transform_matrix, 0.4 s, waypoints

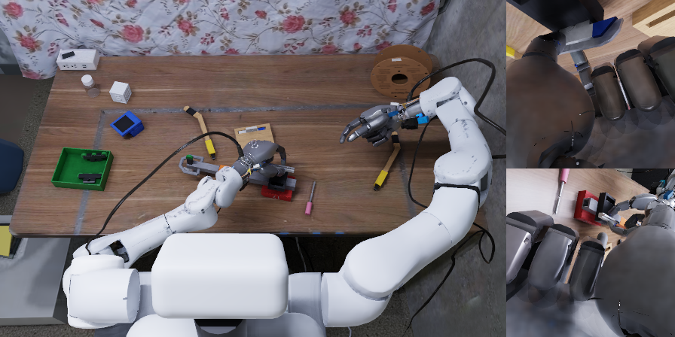R 512 -303 226, -66 69 -29, -49 -11 86, 57, tips -61 -129 237, -58 -197 237, -23 -145 131, -4 -146 130, 13 -153 123. L 498 -127 97, 1 -50 -87, 100 -3 3, 9, tips -54 163 214, -56 181 214, -29 158 121, -10 158 117, 5 162 110. Camera -166 -42 1252, 50 1 -87, 1 -100 0
right matrix: -0.567 -0.490 -0.662 0.512 -0.713 -0.109 0.692 -0.303 -0.411 0.865 -0.287 0.226; gripper: 0.057; thumb: -0.061 -0.129 0.237; index: -0.058 -0.197 0.237; middle: -0.023 -0.145 0.131; ring: -0.004 -0.146 0.130; little: 0.013 -0.153 0.123
left matrix: 0.039 0.999 0.010 0.498 0.868 -0.029 -0.496 -0.127 -0.495 0.027 -0.869 0.097; gripper: 0.009; thumb: -0.054 0.163 0.214; index: -0.056 0.181 0.214; middle: -0.029 0.158 0.121; ring: -0.010 0.158 0.117; little: 0.005 0.162 0.110

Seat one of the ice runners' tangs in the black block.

right matrix: -0.567 -0.490 -0.662 0.512 -0.714 -0.109 0.692 -0.303 -0.411 0.865 -0.288 0.226; gripper: 0.060
left matrix: 0.039 0.999 0.008 0.498 0.867 -0.030 -0.498 -0.127 -0.497 0.026 -0.867 0.089; gripper: 0.000
